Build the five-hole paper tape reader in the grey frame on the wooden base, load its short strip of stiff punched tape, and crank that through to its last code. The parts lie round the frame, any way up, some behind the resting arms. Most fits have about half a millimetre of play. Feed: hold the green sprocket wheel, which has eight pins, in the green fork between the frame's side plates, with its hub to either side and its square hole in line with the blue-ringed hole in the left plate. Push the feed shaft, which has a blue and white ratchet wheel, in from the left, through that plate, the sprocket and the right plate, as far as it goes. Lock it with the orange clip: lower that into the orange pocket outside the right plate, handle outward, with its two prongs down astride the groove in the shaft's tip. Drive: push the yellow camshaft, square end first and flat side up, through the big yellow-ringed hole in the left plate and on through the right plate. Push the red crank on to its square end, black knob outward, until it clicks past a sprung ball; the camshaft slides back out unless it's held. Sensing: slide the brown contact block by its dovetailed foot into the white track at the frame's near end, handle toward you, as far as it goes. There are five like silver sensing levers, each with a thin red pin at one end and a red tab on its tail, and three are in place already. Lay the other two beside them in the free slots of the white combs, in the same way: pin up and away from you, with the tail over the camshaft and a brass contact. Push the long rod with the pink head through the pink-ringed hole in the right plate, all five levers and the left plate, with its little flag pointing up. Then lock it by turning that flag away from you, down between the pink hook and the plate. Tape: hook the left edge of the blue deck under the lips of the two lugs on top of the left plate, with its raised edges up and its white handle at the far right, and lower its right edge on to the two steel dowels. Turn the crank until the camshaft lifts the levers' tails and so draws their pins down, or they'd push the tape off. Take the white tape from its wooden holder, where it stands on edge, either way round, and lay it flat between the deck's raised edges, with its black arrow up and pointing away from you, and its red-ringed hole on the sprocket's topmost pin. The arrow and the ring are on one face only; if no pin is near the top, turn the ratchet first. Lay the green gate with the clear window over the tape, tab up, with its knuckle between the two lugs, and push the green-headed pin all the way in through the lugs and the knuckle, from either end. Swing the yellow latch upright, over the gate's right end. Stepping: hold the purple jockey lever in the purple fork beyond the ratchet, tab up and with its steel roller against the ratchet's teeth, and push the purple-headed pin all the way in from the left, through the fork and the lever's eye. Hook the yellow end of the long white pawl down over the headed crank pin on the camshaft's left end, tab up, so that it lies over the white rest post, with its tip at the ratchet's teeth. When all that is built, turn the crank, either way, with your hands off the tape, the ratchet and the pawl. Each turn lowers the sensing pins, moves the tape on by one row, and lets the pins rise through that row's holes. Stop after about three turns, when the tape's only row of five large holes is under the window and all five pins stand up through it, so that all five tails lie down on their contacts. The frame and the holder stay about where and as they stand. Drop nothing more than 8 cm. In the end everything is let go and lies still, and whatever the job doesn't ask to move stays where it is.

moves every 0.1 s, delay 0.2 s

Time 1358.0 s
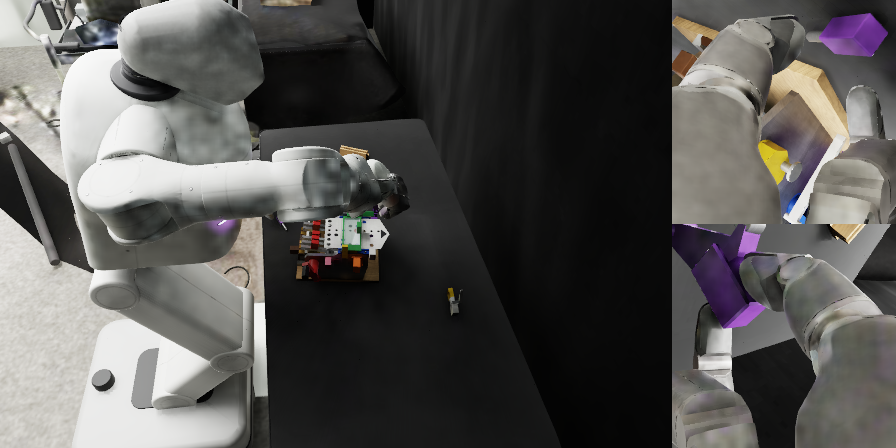C546 R530723487475584548404471502015e490631399 L460756504522584451590502544035e411657570

L501502499e489505498
L501503499500499499500e486506497
L497505499
L500503499501499500500
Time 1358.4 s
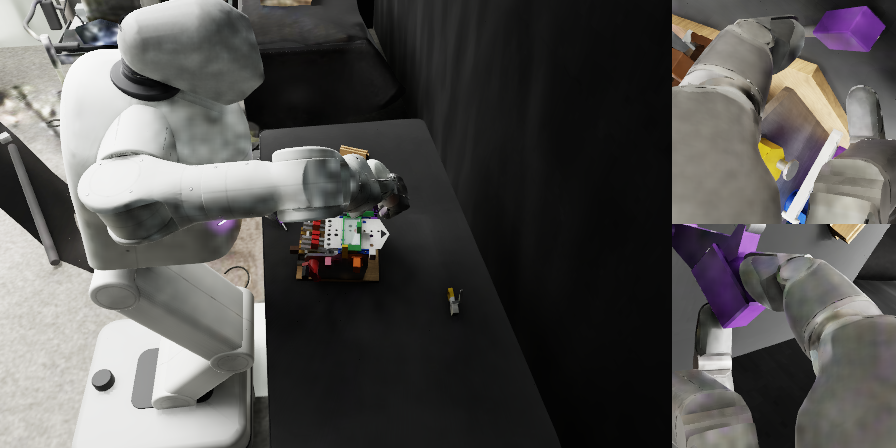C546 R530723487475584548404471502015e490631399 L461757504525584452589500545035e409659570

L501503499
L501503499e490506497
L501503499500499499500e487507496
L497505498
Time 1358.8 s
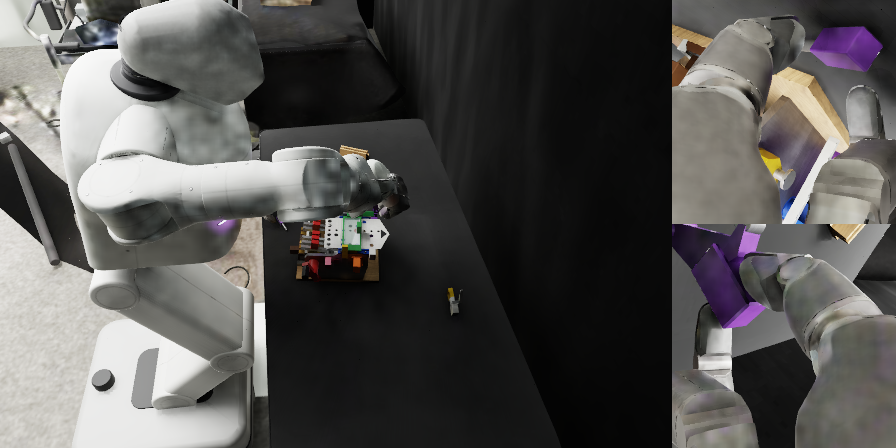C546 R530723487475584548404471502015e490631399 L462758504526584453589499546035e407661568

L500504499
L502502500500499499500
Le492503498
Le492502498
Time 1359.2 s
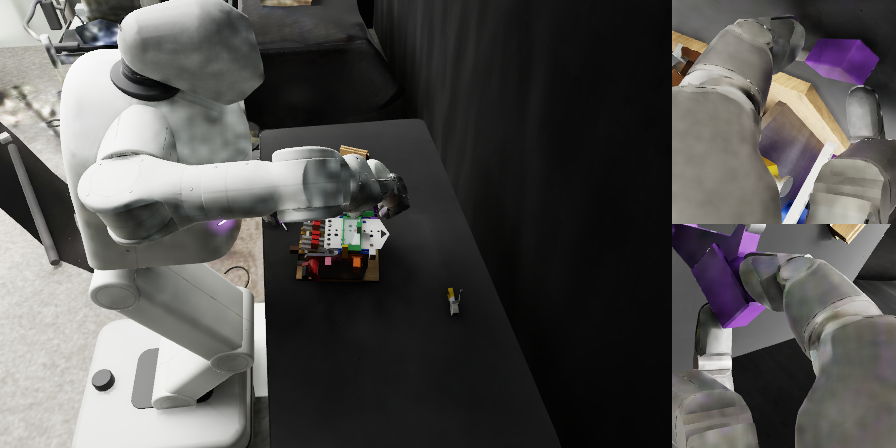C546 R530723487475584548404471502015e490631399 L462760503527584453588498547035e405663567

L497501500
hold
hold
hold
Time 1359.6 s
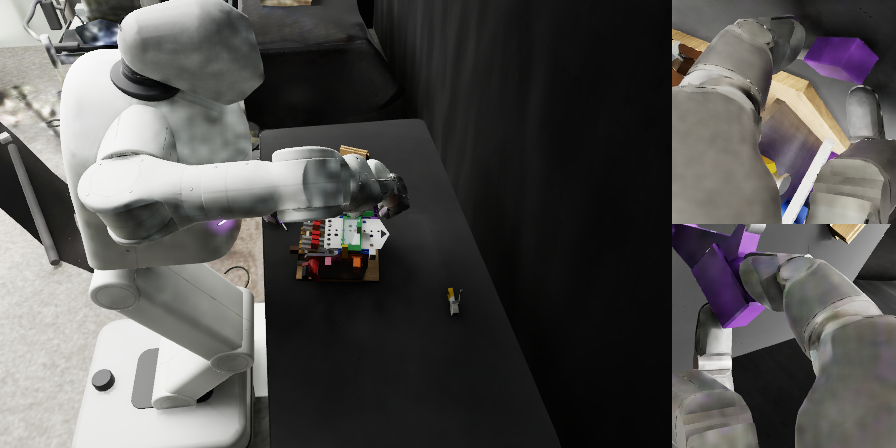C546 R530723487475584548404471502015e490631399 L462760503527584453588498548035e403664567

L500500500500500500484
L500500500500500500484
L500500500500500500495
hold
hold
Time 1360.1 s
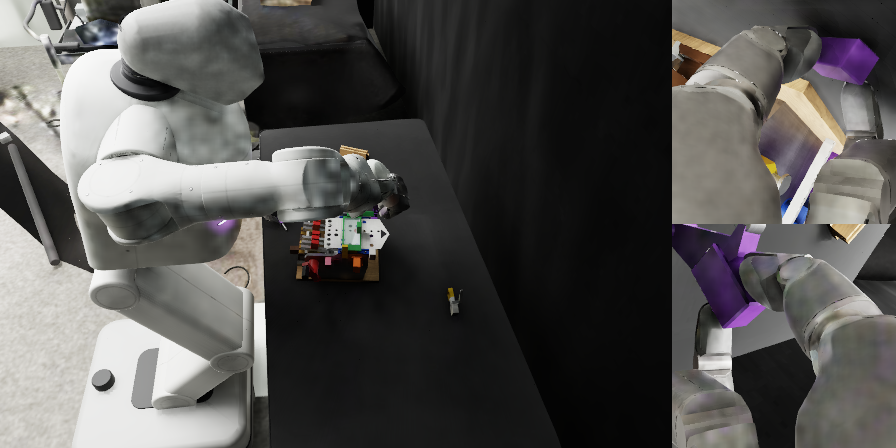C546 R530723487475584548404471502015e490631399 L462760503527584453588498548020e403664567

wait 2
L500501500
hold
L500501499
Le490503497
L500501500e488503497
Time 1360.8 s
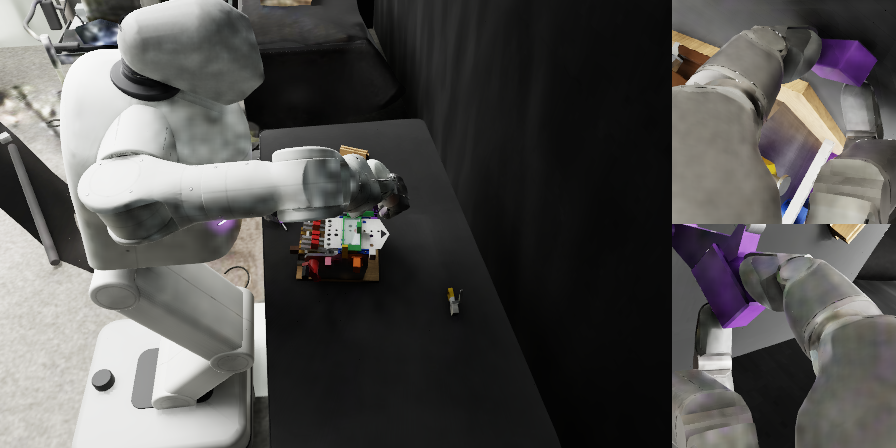C546 R530723487475584548404471502015e490631399 L462760503527584453588498548020e402664567

L496503500
L499502500
hold
L500501499
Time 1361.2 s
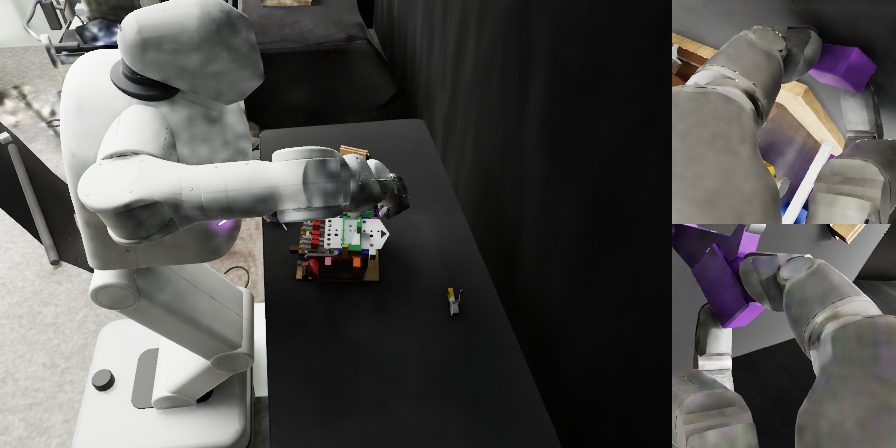C546 R530723487475584548404471502015e490631399 L461760503527584453588498548020e400665566

Le489503497
L500501500500500501500e487503496
L497503499
hold
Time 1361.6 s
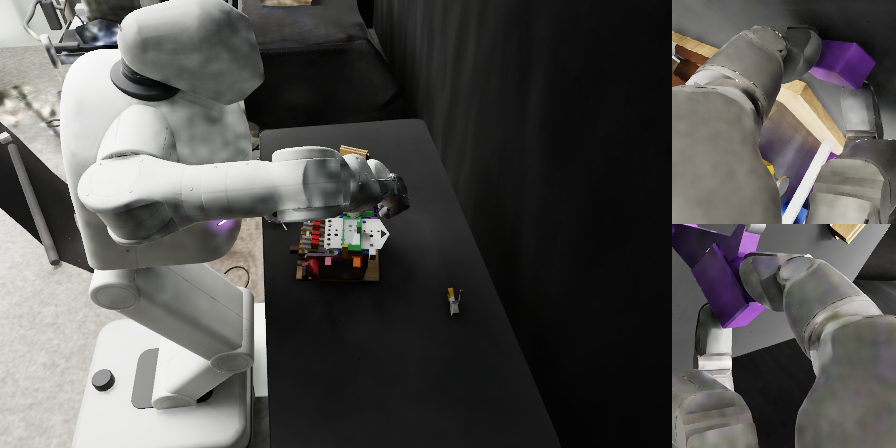C546 R530723487475584548404471502015e490631399 L462761503527584453588498547020e398666565

L500500500
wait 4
L500499500
L500499500500500500480
L500500500500500500480
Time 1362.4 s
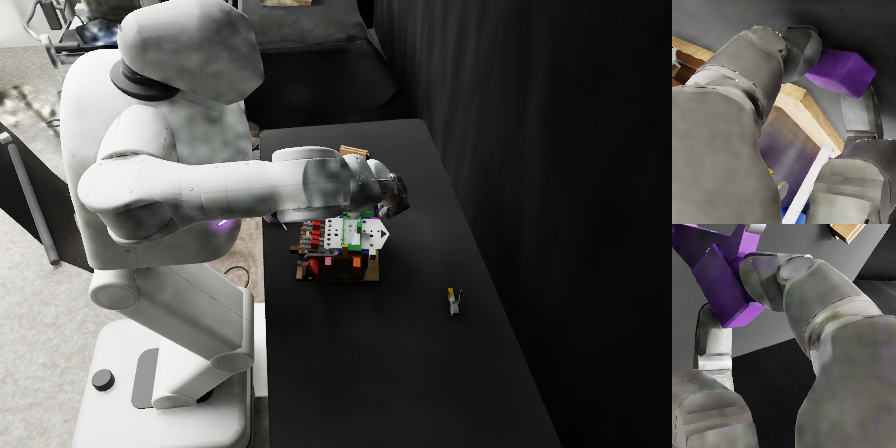C546 R530723487475584548404471502015e490631399 L462761503527584453588499547020e397666565

L500500500500500500493
L500500500500500500493
L500500500500500500493
hold
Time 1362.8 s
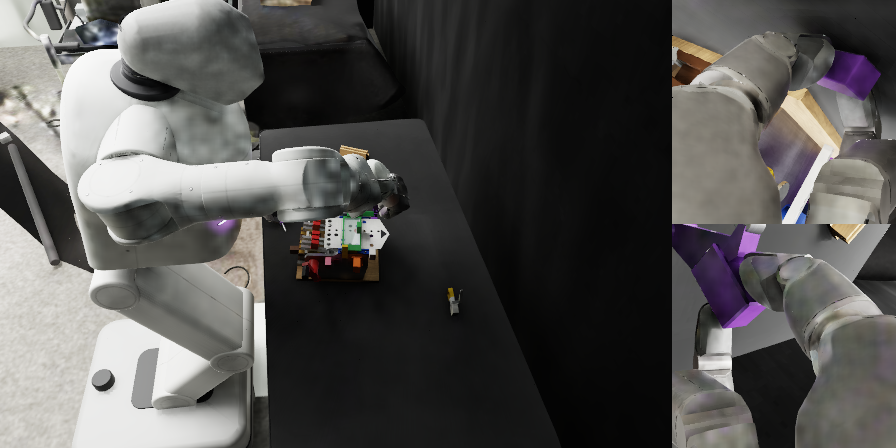C546 R530723487475584548404471502015e490631399 L462761503526584453588499547010e397665566

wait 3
L500493502
L500485504
L499483505
L499483506
L499484506
L499484505e494486505
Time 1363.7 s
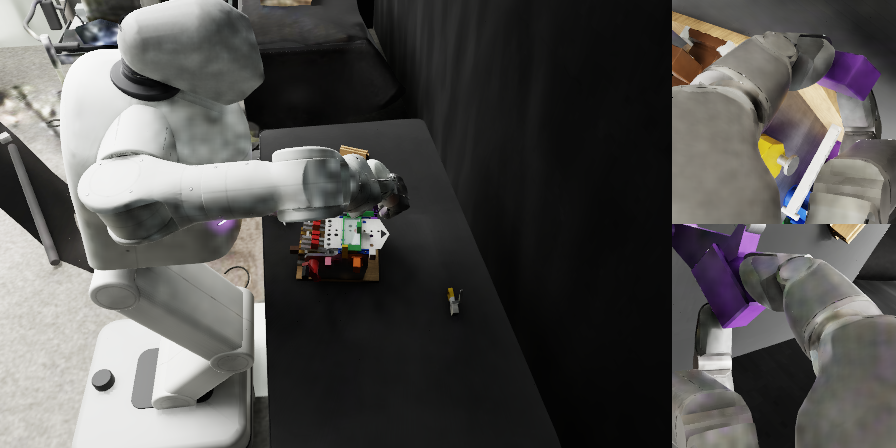C546 R530723487475584548404471502015e490631399 L462754504527584453588498547010e397661568

L499491503e494493502
L498499501
hold
hold
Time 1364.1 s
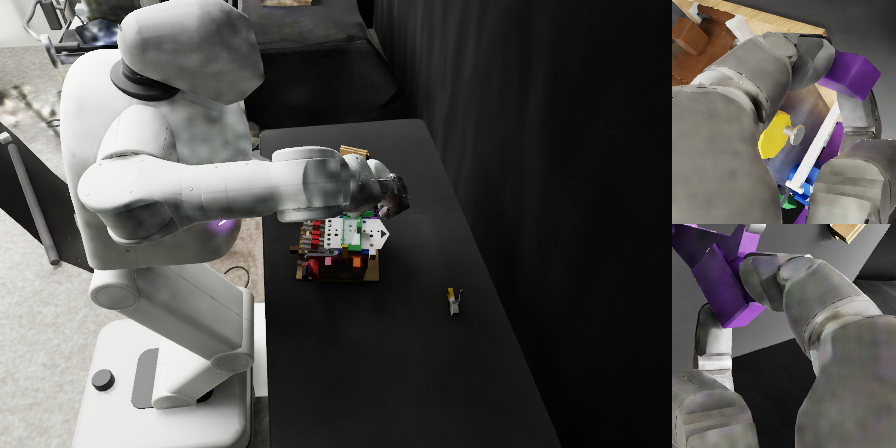C546 R530723487475584548404471502015e490631399 L461750506526584453588499547010e396656570

L506500500501501500493
L512499500502502501493
L514498500502502502493
L514499500502502502493
L515499501503503501493
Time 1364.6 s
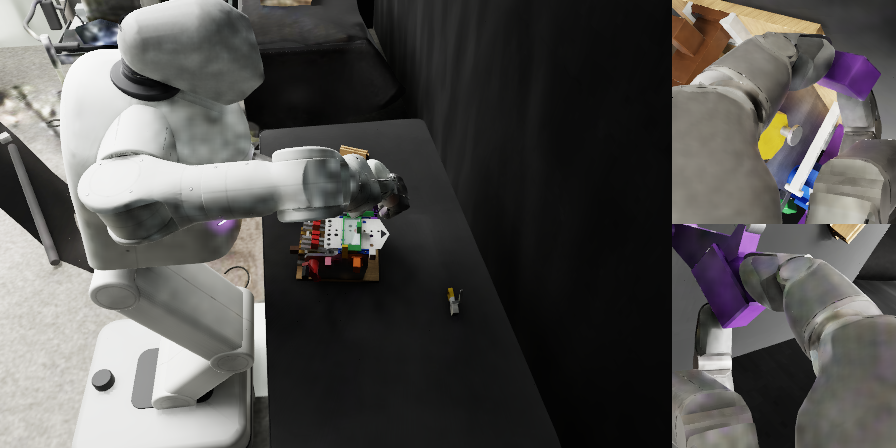C546 R530723487475584548404471502015e490631399 L465749506524586455589499545010e397657570

L515499501503503501493
L514499500502502502493
L508499500
L509499500501501501493
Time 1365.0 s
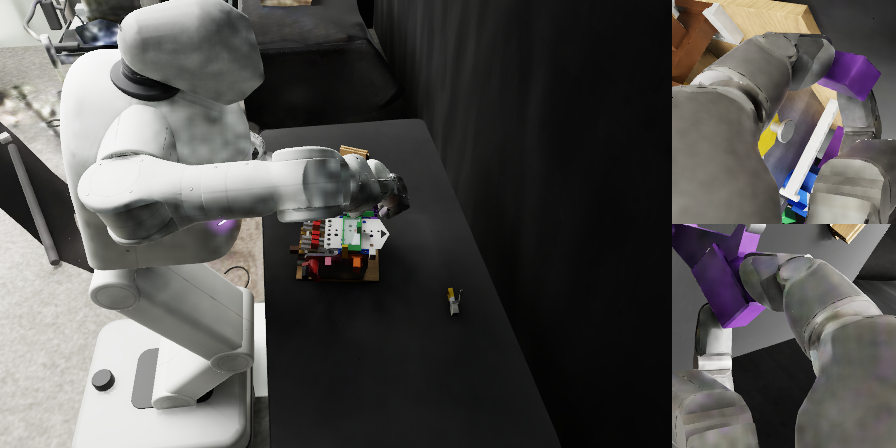C546 R530723487475584548404471502015e490631399 L471749506519588457591500541010e399657570

L512499500501502502493
L514498500501502502493
L514498500502501502493
L515498500501501502493
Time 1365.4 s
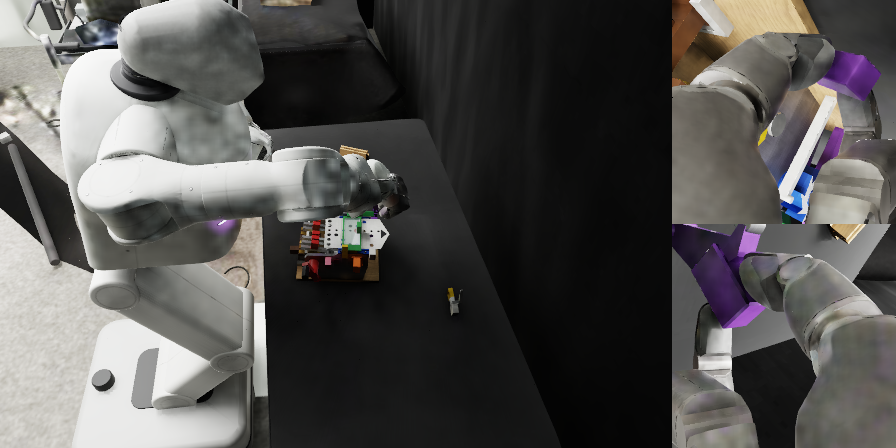C546 R530723487475584548404471502015e490631399 L475749506516590459592501538010e401658569

L515499501501502502493
L514499500501502502493
L508499499
L509499500500501501493
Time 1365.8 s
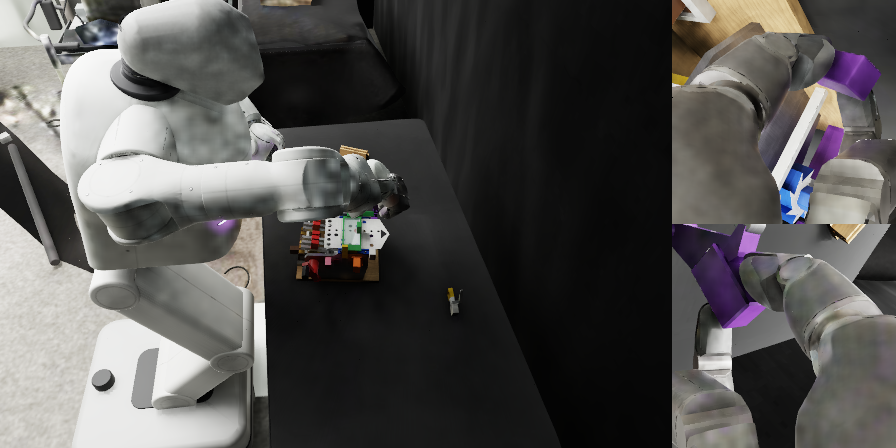C546 R530723487475584548404471502015e490631399 L481748506512591461593504536010e404660569

L512499500500501503493
L515498500500501503493
L515498500500502502493
L514498499500502502493
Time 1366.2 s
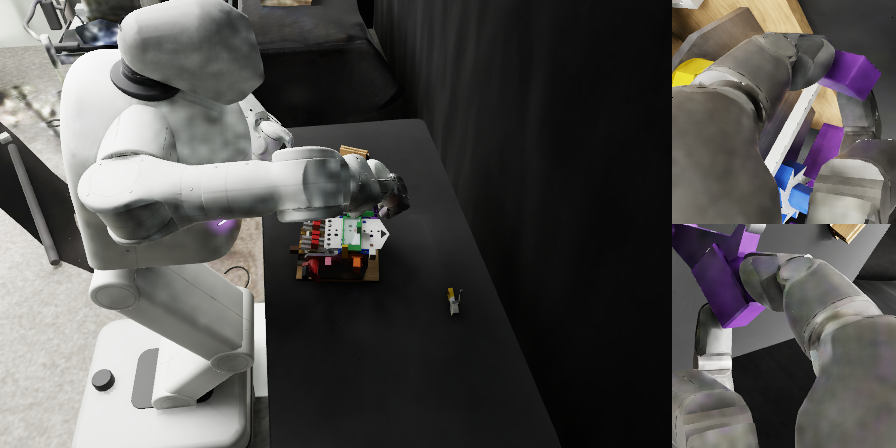C546 R530723487475584548404471502015e490631399 L486748507508592461594507534010e407661568

L514498499500501503493
L515498500500501503493
L515498500499501502493
L514498499499501502493
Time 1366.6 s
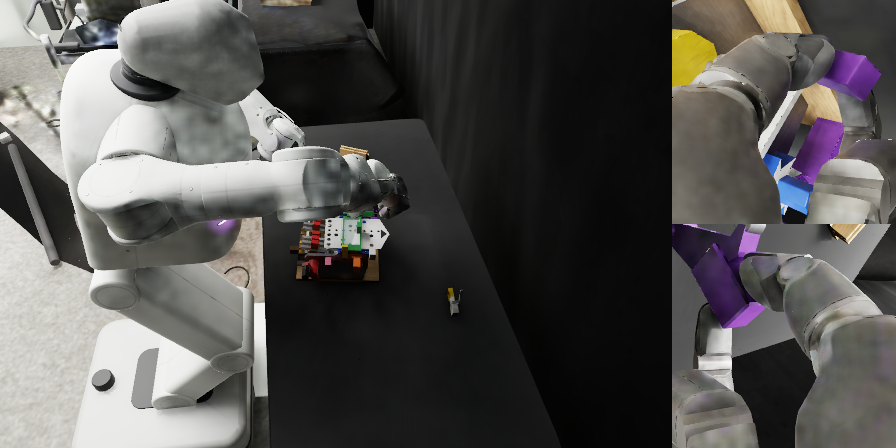C546 R530723487475584548404471502015e490631399 L492747507503592461594510532010e410663567

L514499499499501503493
L515498500498501503493
L514498500498501503493
L514498499499501503493
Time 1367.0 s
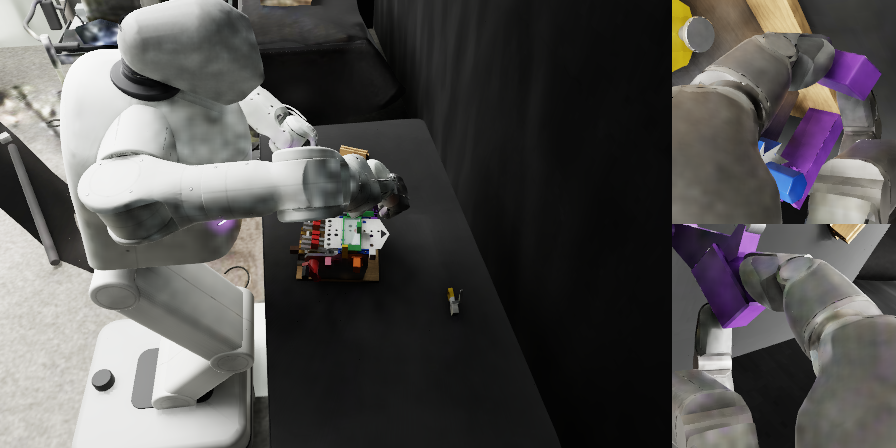C546 R530723487475584548404471502015e490631399 L498747507498591460594515530010e414665566

L515498499499501502493
L509499499
L508499499498501502493
L512499499497501503493
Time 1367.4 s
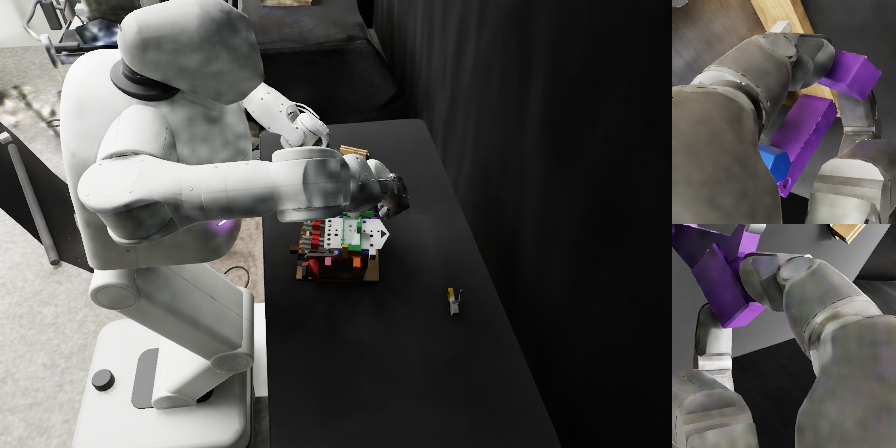C546 R530723487475584548404471502015e490631399 L503746507495591459594518529010e418667564

L515497499497500502493
L514498499497501503493
L514498500498501503493
L515498499498501503493
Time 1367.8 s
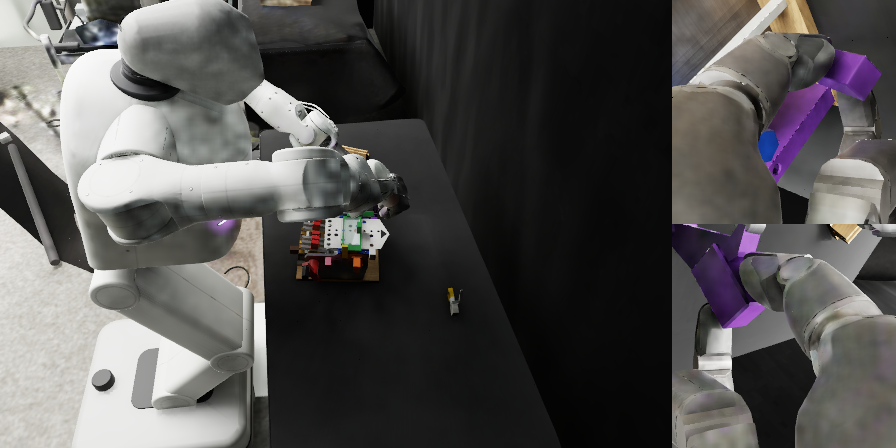C546 R530723487475584548404471502015e490631399 L508746507490589455593524526010e422668562

L515498499497501503493
L514498499496501502493
L514498499496501502493
L514498498496501503493e517498494
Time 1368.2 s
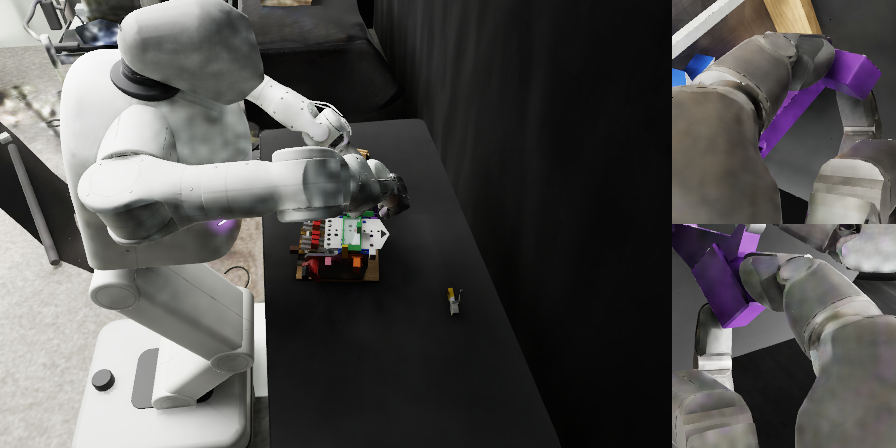C546 R530723487475584548404471502015e490631399 L514746507485587452593529524010e428670559

L514498498496501503493e518498494
L515498500497501502493
L513498499497501502493
L511498498497501502493
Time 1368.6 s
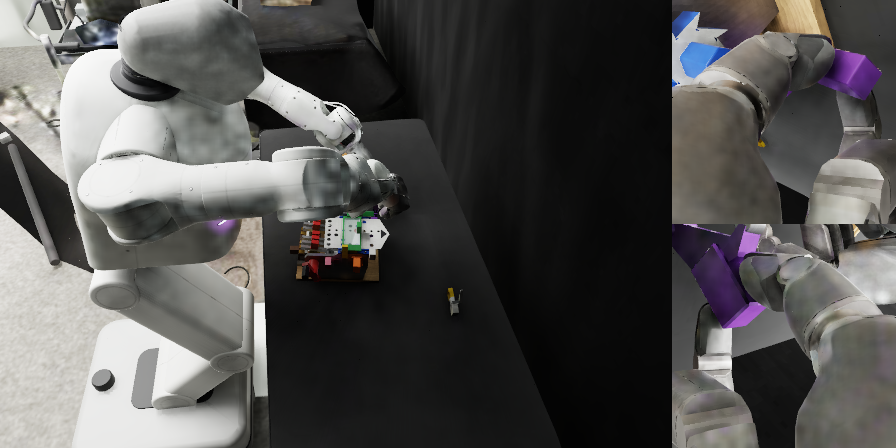C546 R530723487475584548404471502015e490631399 L520745508481583448592534521010e434670557

L509499498497500502493
L508499499497500502493
L508498499497501501493
L508498498498501501493
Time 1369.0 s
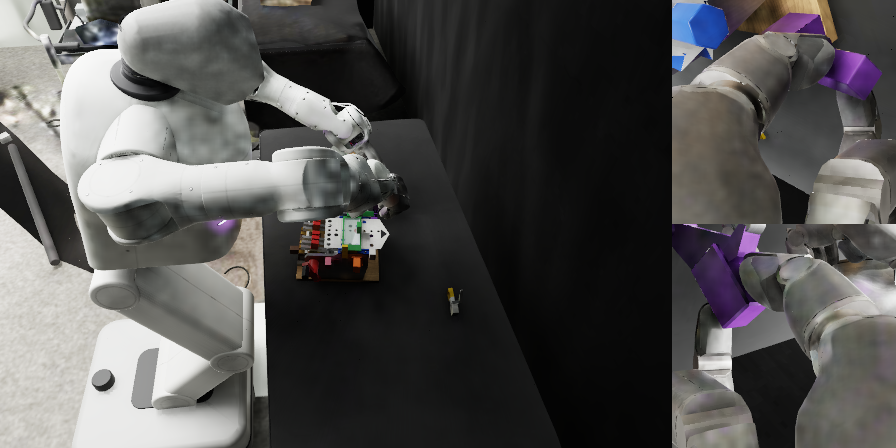C546 R530723487475584548404471502015e490631399 L524745508478581445591538519010e438670554

L507499499498500501493
L507499499498500501493
L506499499498501501493
L505498498498501501493
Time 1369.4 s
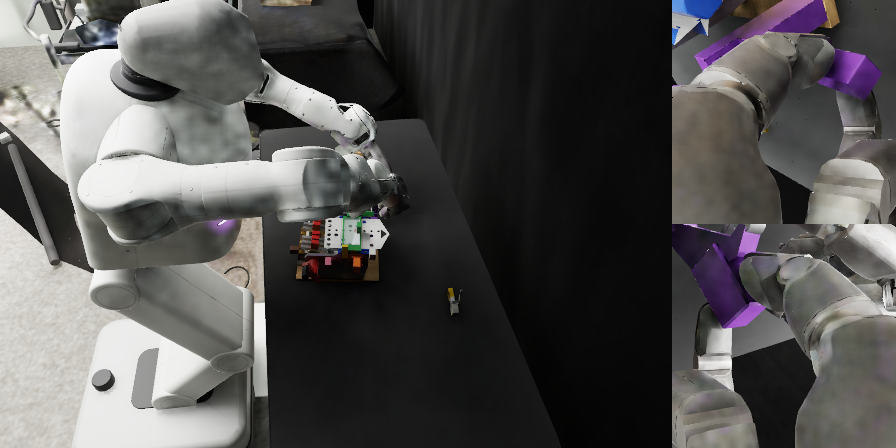C546 R530723487475584548404471502015e490631399 L527745508476579443590540517010e442670551

L504499499
L504500499499500501493
L504500500
L504499499498501500493
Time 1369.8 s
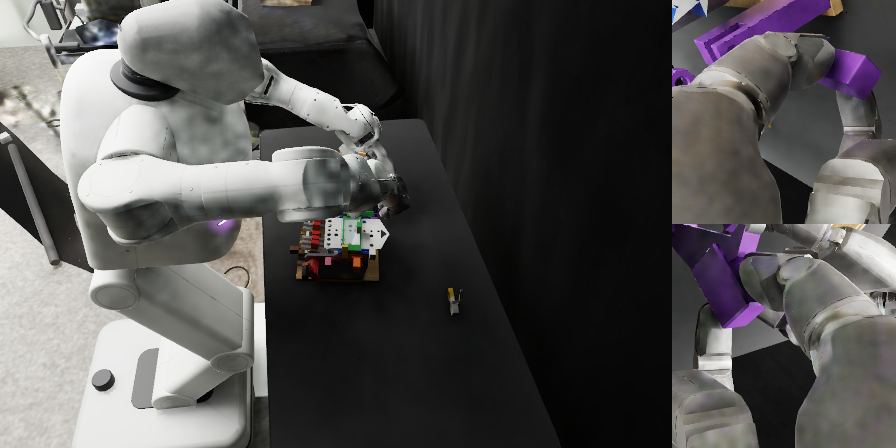C546 R530723487475584548404471502015e490631399 L529744507475577441590541516010e444670550

L504499499
L504500500499500501493
L503500500
L504499499
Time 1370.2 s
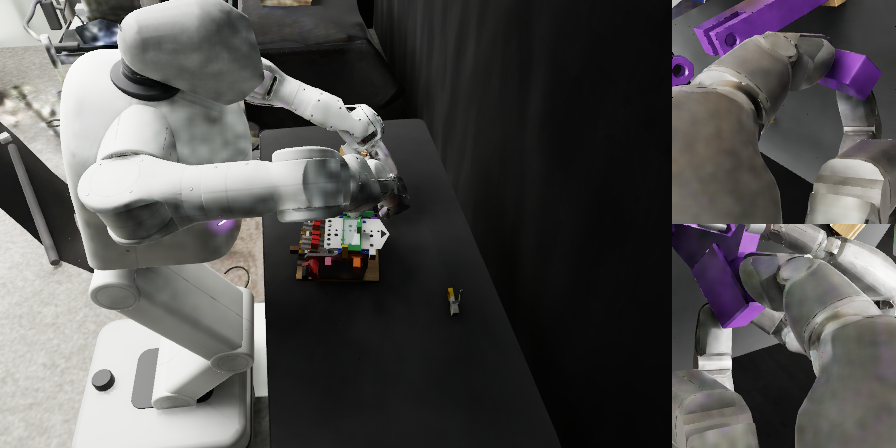C546 R530723487475584548404471502015e490631399 L531744507474575440589543514010e446670548

L504499499499501501493
L503500499
L504500499499500500493
L503500500
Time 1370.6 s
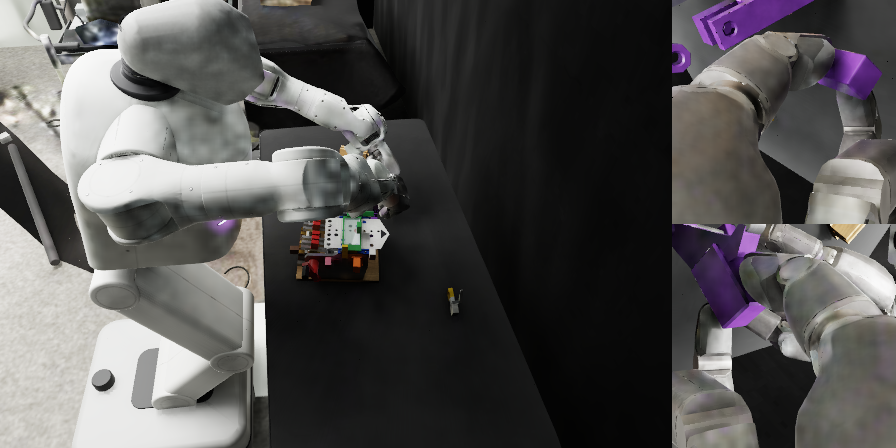C546 R530723487475584548404471502015e490631399 L532744507472574439589544513010e448670546

hold
hold
hold
hold
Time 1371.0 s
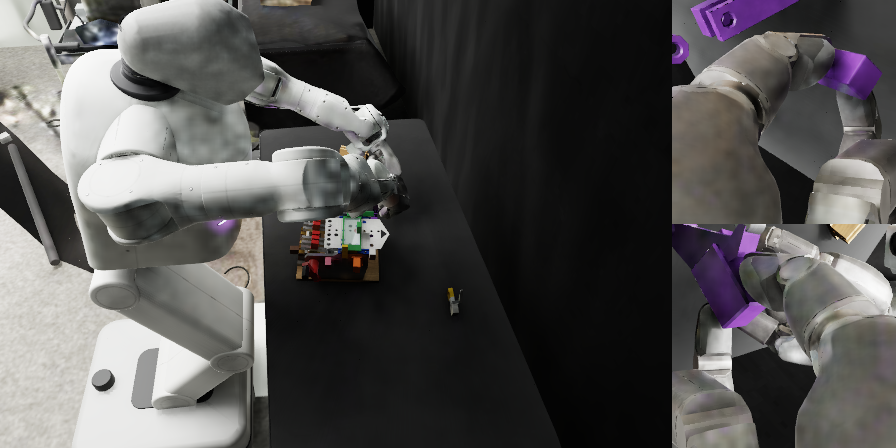C546 R530723487475584548404471502015e490632399 L533744507473574438589544513010e449670545

R500502500
R500503500
R500503500
R499503501
R499503501
R499504500
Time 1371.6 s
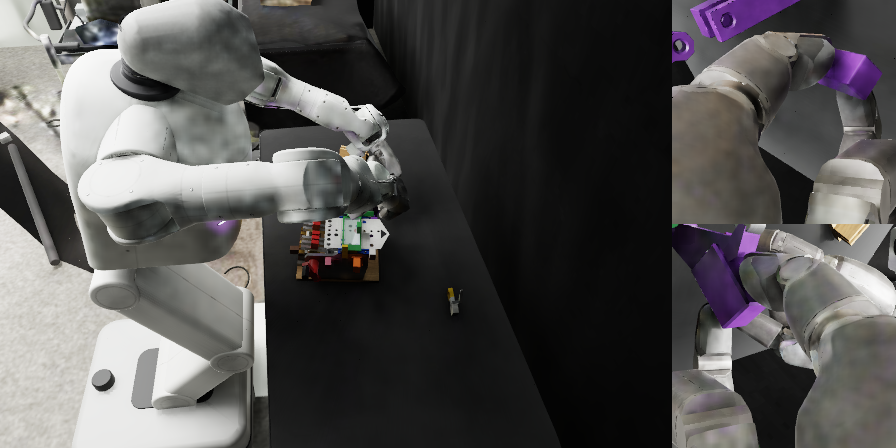C546 R529724487475584548405470502015e490632399 L533744507473574438589544513010e449670545

R499504500
R499503501
hold
R500501500
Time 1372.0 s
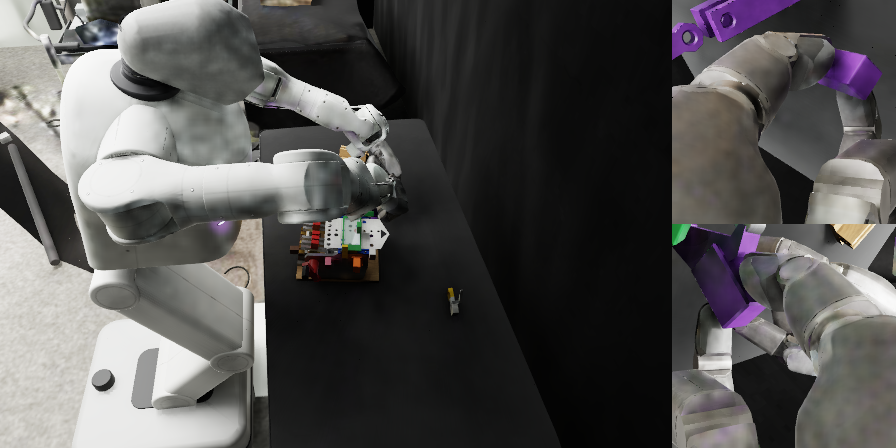C546 R529726487475584548405470502015e490633400 L533744507473574438589544513010e449670545

R501502500
R500503500e500506497
R499502501e500506497
R500502500
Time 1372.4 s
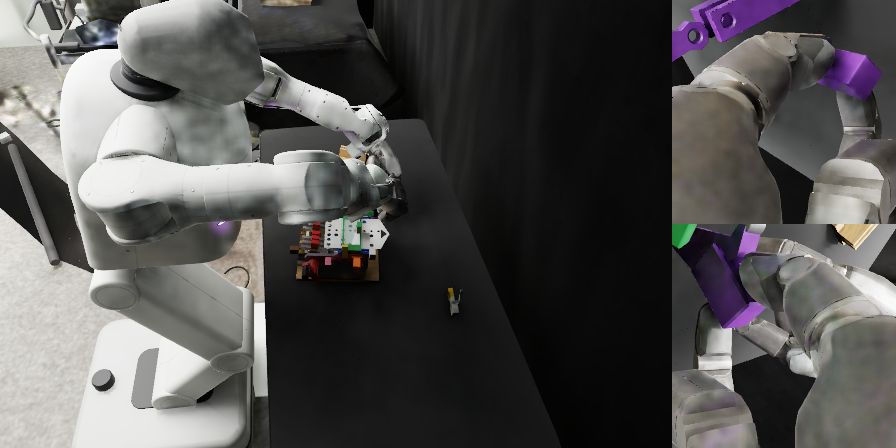C546 R529726487475584548404471502015e491634400 L533744507473574438589544513010e449670545

R500503500
R500500500
R500500500
hold
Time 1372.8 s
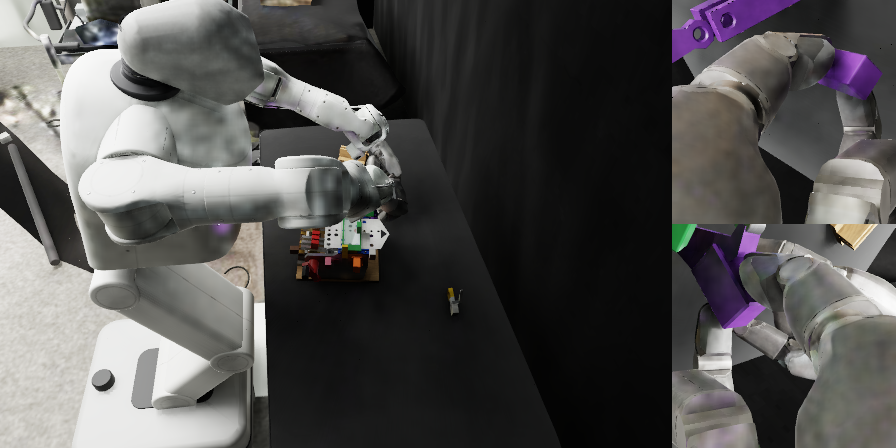C546 R529727488475584548404471502015e491635399 L533744507473574438589544513010e449670545

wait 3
R500500501
R500501501
R500502500
R499502500
R499503500
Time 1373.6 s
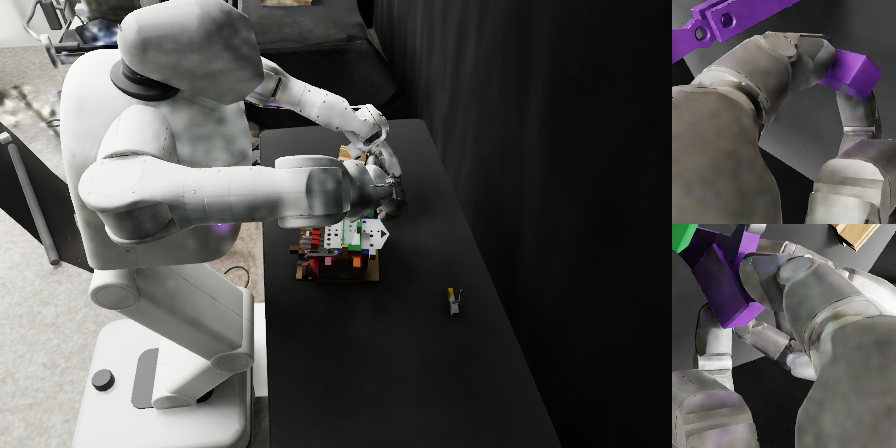C546 R529727488475584548404471502015e491636400 L533744507472574438589544513010e449670545

R500500500
R500500500
hold
R499499500
hold
R500499501
hold
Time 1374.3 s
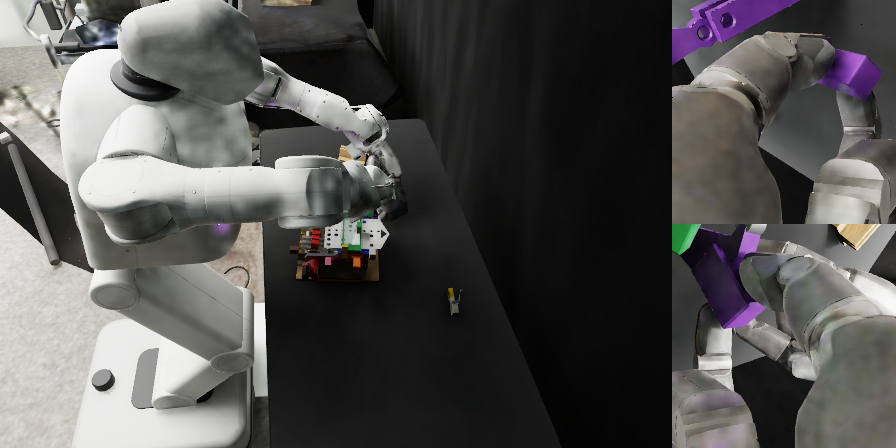C546 R529727488475584548404471502015e491636400 L533744507472574438589544513010e449670545

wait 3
R500500501
R500501501
R499502500
R500500500
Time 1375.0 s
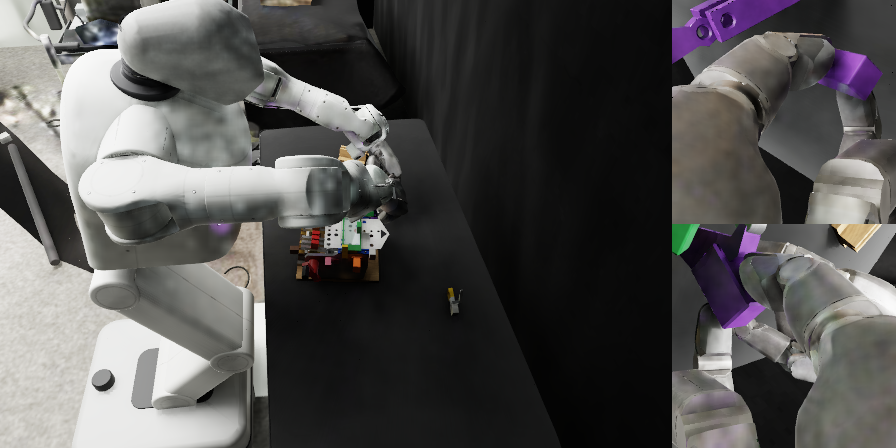C546 R529727488475584548404470502015e491636400 L533744507472574438589544513010e449670545

R500500500
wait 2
R499500500500502500490
R499500500500504500490
hold
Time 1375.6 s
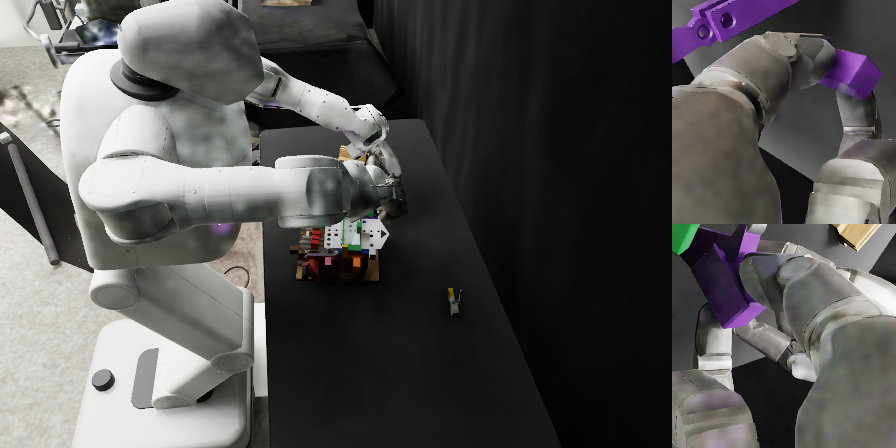C546 R529727488476584548404471503015e491636400 L533744507472574438589544513010e449670545

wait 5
R500501500
hold
R500502500
R500502500
R500502500
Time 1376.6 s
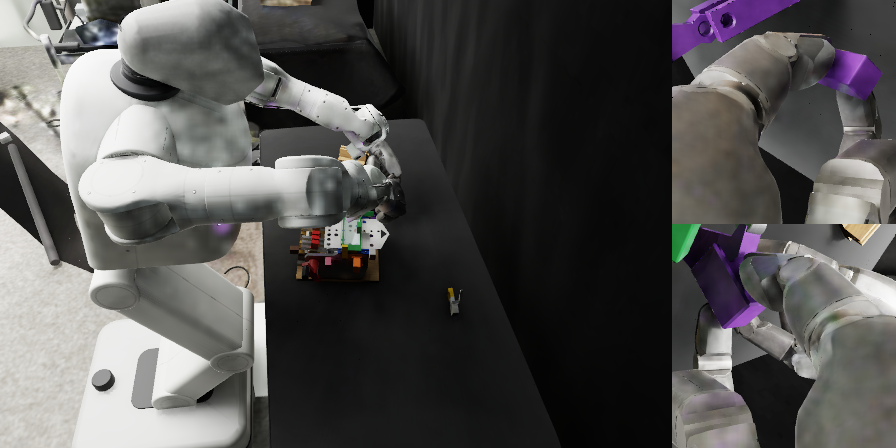C546 R529728488477584549405470506015e491636400 L533744507472574438589544513010e449670545

R500502500
R500502500
R500503500
R499503500
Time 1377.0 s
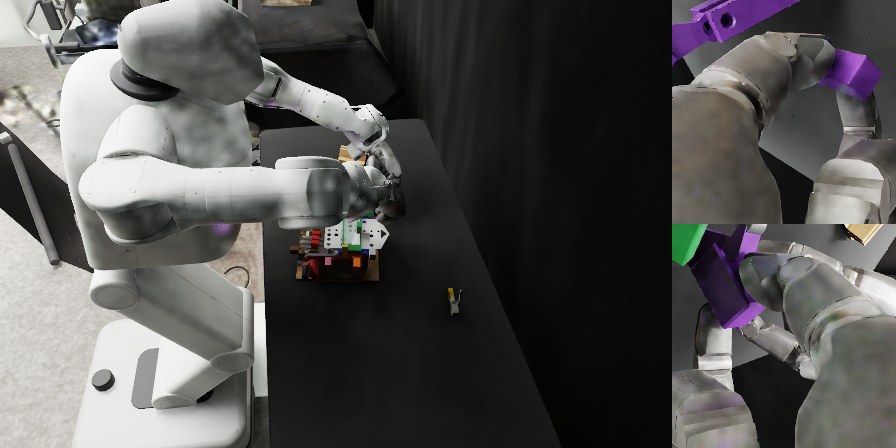C546 R529728488477584549405470506015e491637400 L533744507472574438589544513010e449670545

R499503500
R500503500
R500503500
R500503500
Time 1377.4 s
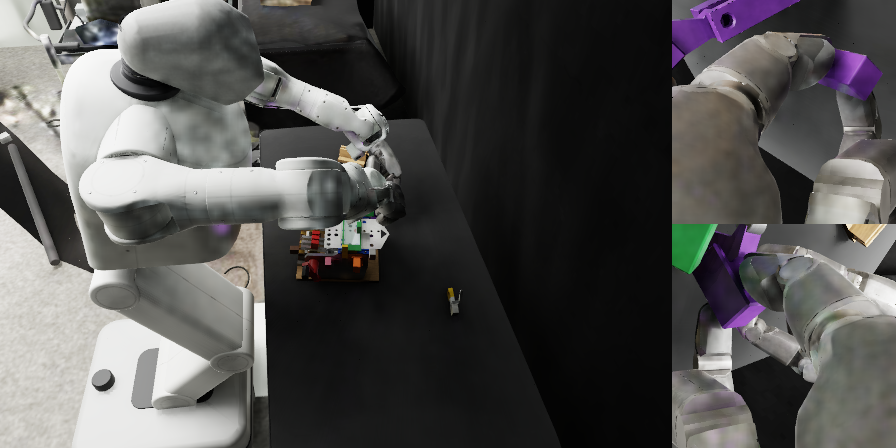C546 R529730488477584549405470506015e491637400 L533744507472574438589544513010e449670545

R500503500
R499502500
hold
hold
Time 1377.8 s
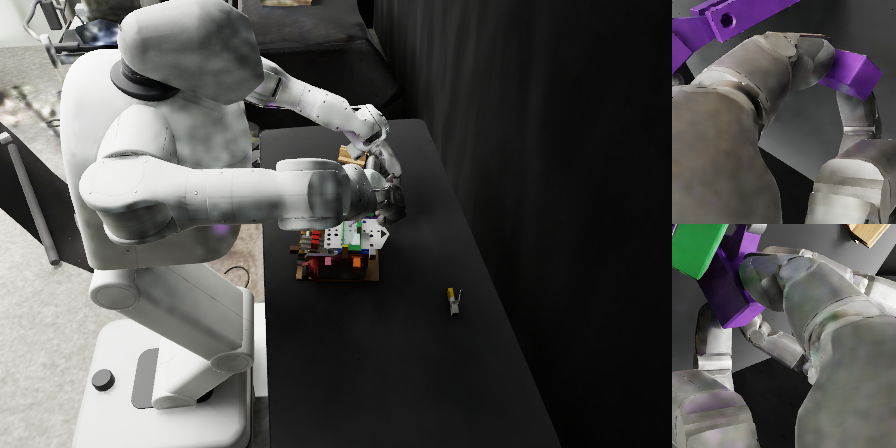C546 R529731488477584549405470506015e491638401 L533744507472574438589544513010e449670545

hold
L497498500
L495497499
L494497500
L495497499500499500493
L495498499
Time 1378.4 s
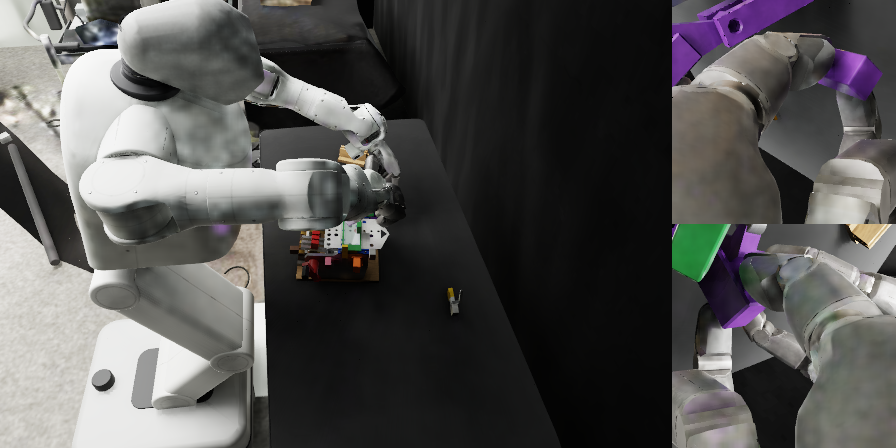C546 R529731488477584549405471506015e491638401 L532743507472574439589544513010e447670547

L496498499500498500493
L497498499
L497499498
L498499499
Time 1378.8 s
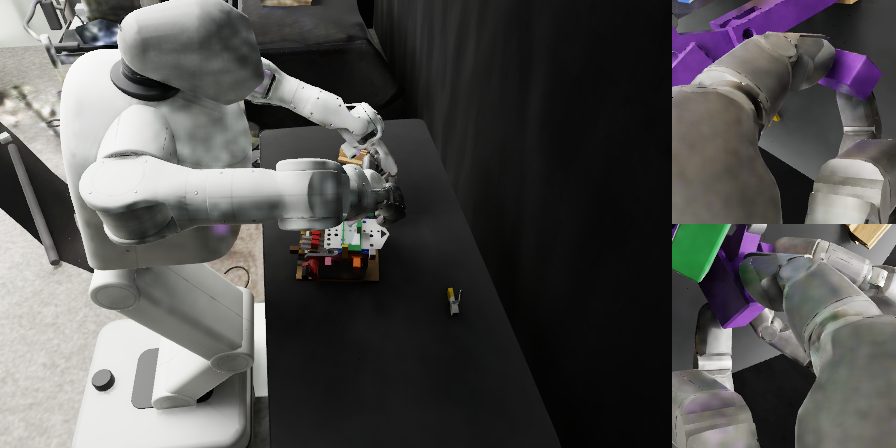C546 R529731488477584549405471506015e491638401 L530742506474574439589544515010e445670549

L498499498
L498499497
L499499497500499500493
L499498498
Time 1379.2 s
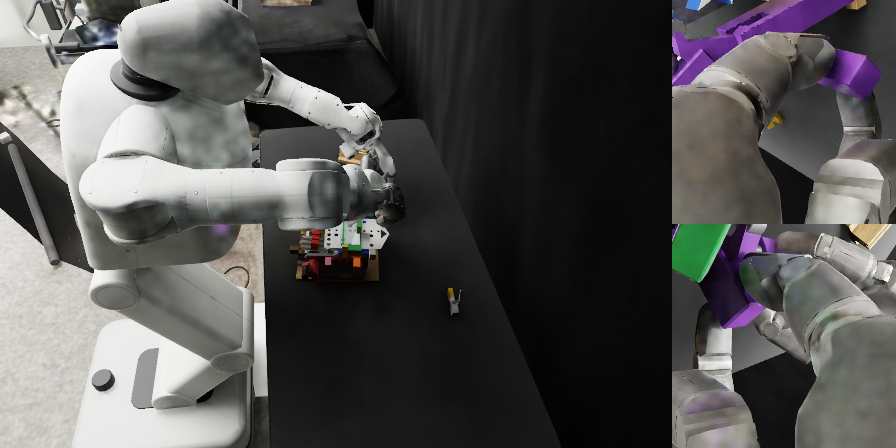C546 R529731488477584549405471506015e491638401 L529742505474574439589544515010e444670550

L499499498
L499500498
L499499497
L499499496
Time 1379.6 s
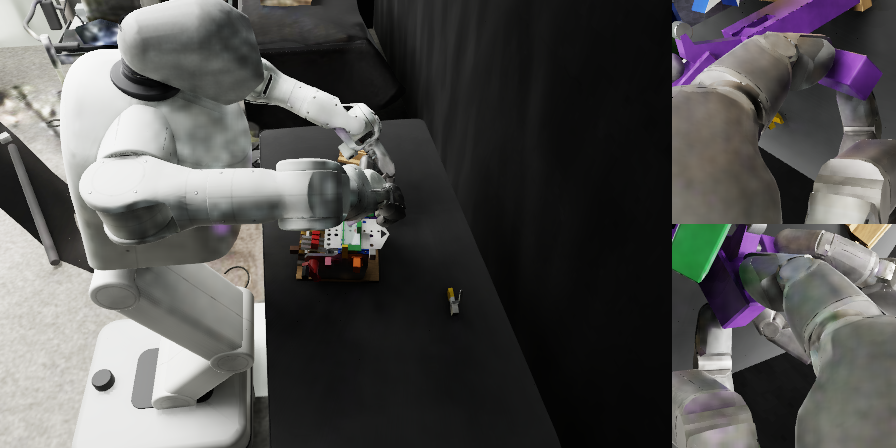C546 R529731488477584549405471506015e491638401 L528741504474575439589544515010e443670550

L500500496
L500500498
hold
hold
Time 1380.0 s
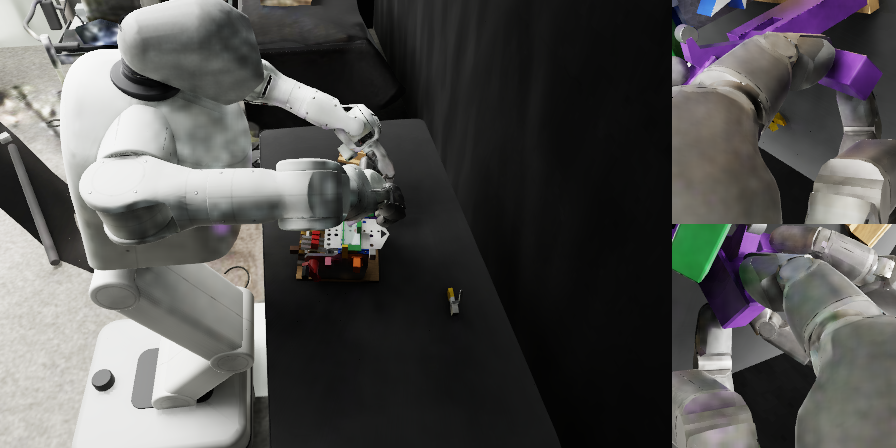C546 R529731488477584549405471506015e491638401 L528741503474575439589544515010e443671550

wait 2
L500499498501499500493
L500499497
L500500497
L500500497
